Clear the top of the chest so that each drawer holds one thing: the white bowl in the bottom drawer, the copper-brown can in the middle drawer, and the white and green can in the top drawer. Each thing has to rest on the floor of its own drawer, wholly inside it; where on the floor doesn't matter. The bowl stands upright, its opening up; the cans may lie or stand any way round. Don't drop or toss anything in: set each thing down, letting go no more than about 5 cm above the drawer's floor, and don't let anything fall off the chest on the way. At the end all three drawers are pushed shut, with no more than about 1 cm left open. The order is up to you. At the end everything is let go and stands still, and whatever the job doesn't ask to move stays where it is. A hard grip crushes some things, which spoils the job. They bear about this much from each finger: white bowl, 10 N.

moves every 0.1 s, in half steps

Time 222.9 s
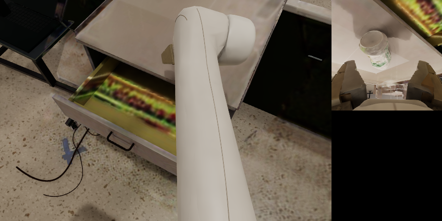C559 R514617362492580559598496520100e489571232

R512502510499494498500
R514504509499496498500
R511504508500496500500
R508504507500496500500
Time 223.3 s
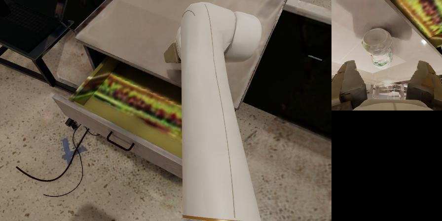C559 R516617364490581559597494524100e490573235

R510502506499496498500
R510502506499496498500
R509502509499496498500
R508504507499494498500
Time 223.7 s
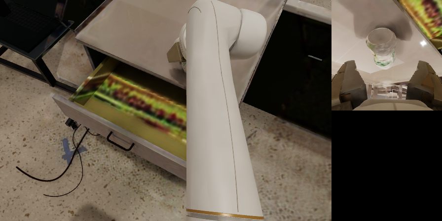C559 R517617365490581558596492528100e491574237

R506504508
R509504509500496500500
R509502509499494498500
R510504506
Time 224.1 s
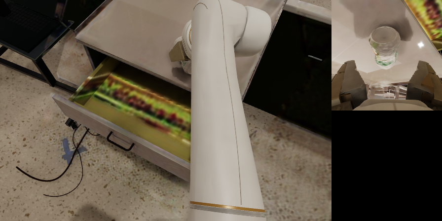C559 R519617367489581557595491531100e492576239

R506502506
R502502504
hold
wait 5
R498510508
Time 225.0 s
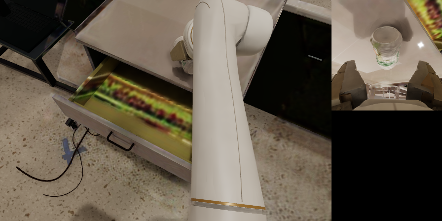C559 R519617367488581557595492531100e493576240

R496520514
R495526516
R495526516
R497524515
